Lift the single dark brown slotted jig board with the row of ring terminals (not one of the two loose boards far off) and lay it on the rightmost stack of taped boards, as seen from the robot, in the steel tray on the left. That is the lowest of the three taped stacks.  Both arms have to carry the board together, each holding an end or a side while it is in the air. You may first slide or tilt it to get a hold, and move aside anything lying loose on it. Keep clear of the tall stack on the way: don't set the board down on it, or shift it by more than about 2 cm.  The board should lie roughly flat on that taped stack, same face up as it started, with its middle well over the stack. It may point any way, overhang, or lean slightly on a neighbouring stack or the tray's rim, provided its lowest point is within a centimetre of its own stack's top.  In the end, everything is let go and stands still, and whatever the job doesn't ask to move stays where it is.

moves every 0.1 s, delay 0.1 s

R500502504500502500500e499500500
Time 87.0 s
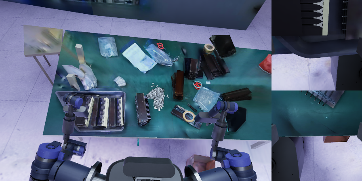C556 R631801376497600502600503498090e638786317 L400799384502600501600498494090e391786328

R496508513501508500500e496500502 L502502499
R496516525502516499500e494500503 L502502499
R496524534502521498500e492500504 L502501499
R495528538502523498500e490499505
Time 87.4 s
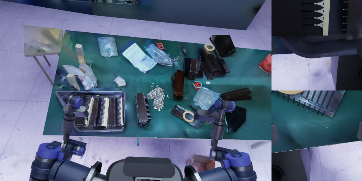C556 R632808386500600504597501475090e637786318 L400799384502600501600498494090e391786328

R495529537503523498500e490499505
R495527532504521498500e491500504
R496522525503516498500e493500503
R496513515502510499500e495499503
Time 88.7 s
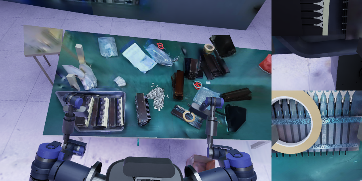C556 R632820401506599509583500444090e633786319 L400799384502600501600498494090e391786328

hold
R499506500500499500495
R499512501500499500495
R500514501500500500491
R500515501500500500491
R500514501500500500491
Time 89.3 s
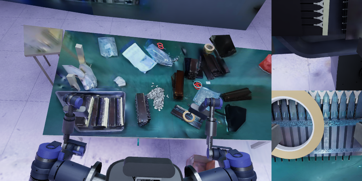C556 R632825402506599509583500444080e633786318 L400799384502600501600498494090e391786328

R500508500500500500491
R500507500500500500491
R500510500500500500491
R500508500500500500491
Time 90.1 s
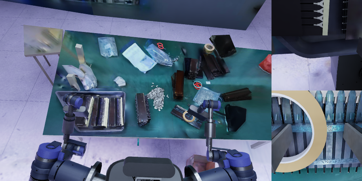C556 R632831402506599509583500444054e633788316 L400799384502600501600498494090e391786328

R500500500500500500491
R500500500500500500491
R500500500500500500491
R500500500500500500491
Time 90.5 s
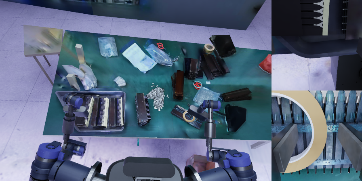C556 R632831402506599509583500444042e633788316 L400799384502600501600498494090e391786328

R500500500500500500491
R500500500500500500491
R500500500500500500491
R500500500500500500491
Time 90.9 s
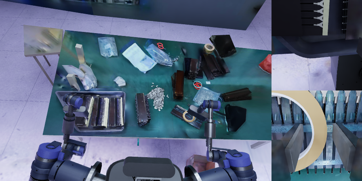C556 R632831402506599509583500444029e633788316 L400799384502600501600498494090e391786328

R500500500500500500491
R500500500500500500491
R500500500500500500491
R500500500500500500491
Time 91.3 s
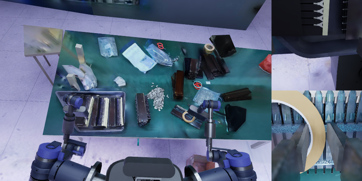C556 R632831402506599509583500444020e633788316 L400799384502600501600498494090e391786328

R500500500500500500495
R500500500500500500495
R499495500500500500495
R500491500500500500506
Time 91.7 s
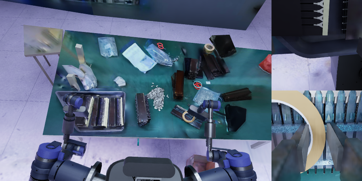C556 R632831402506599509583500444019e633787316 L400799384502600501600498494090e391786328

R501488500
R501486500
R502485499
R502486499
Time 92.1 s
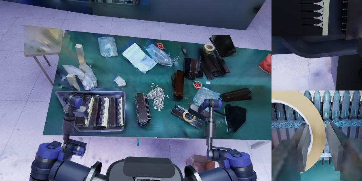C556 R632826401506599508583499444019e633787317 L400799384502600501600498494090e391786328

R502489500
R501494500
hold
hold
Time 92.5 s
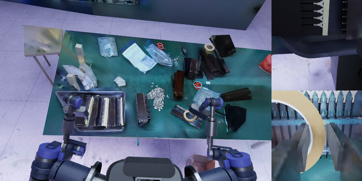C556 R632823401506599508583499444019e634786318 L400799384502600501600498494090e391786328

hold
R511504493499500501500e505502494
R541512477499500502500e518507476
R575517458e533511456
R594513446e541508447
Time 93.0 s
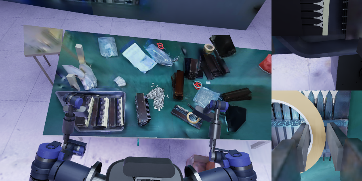C556 R648826392504600508584501445019e640788310 L400799384502600501600498494090e391786328

R590505447500502498500e539503450
R563500462e527500466
R526499483e511500485
R505500497
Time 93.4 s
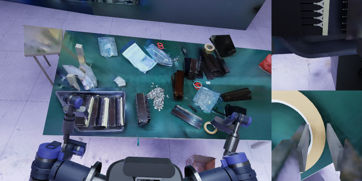C556 R674827375506600508583499444019e651789295 L400799384502600501600498494090e391786328

hold
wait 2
R500505500
R500510500
R500512500
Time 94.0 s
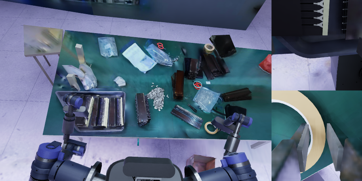C556 R674829376506599509583500444019e651789294 L400799384502600501600498494090e391786328

R500509500
R499506499
R500506499
R500504500500500500515
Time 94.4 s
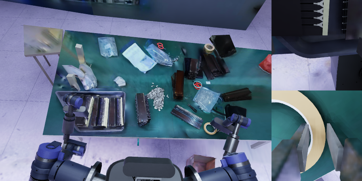C556 R674832376506599509583500444019e650790293 L400799384502600501600498494090e391786328

R500501500500500500515
R500500500500500500506
hold
hold
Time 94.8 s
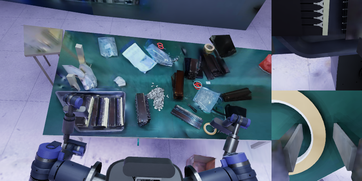C556 R674832376506599509583500444034e650790293 L400799384502600501600498494090e391786328

hold
R500494500500500500528
R500488500500500499528
R500490500500500499512
R499490501500500500524
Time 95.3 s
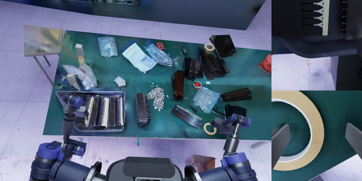C556 R674830375506599508583499444062e651790294 L400799384502600501600498494090e391786328

R498487501500500500524
R498485502500500500508
R498489502
R499495501
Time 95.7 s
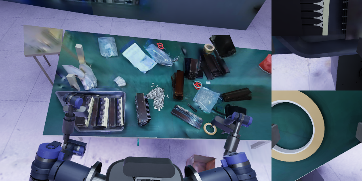C556 R673824376506599508583499444086e651789296 L400799384502600501600498494090e391786328

hold
hold
hold
L508501502e505500501
L532503506500499497500e518500504
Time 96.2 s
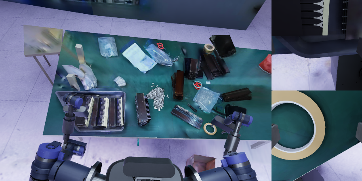C556 R673824376506599508583499444086e651789296 L401799384503600501600498494090e394786328

L564504511500497495500e535499508
L591501512499497494500e550497510
L608495509499497493500e559493511
L615489504500497492500e563489508
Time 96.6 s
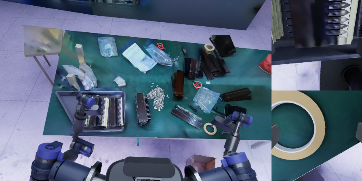C556 R673824376506599508583499444086e651789296 L436800387511599500599489500090e410784330

L613484497501498493500e561487505
L600481491501498494500e554485502
L578482489501499496500e543486501
L548488492500500497500e526491500
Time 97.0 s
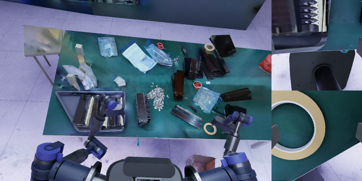C556 R673824376506599508583499444086e651789296 L477793383520598501598480504090e431780332

L519494497e510496500
L503498500
L500500500
hold
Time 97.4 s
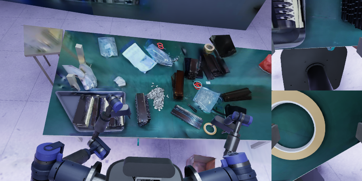C556 R673824376506599508583499444086e650789298 L482792383522598501598478503090e436778331

hold
R493504509501500500500e495501504
R473510534504501498500e481502516
R447513562507501495500e465502530
R428507580511499493500e455499539
R422496584514498491500e453496540
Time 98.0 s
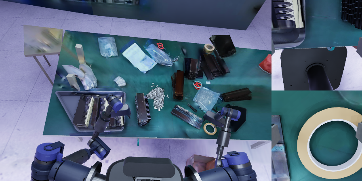C556 R655828399514598517582499442086e640789306 L482792383522598501598478503090e436778331

R429488573514497492500e459493534
R452487548510497495500e474494523
R480493519504499498500e490497510
R496499503
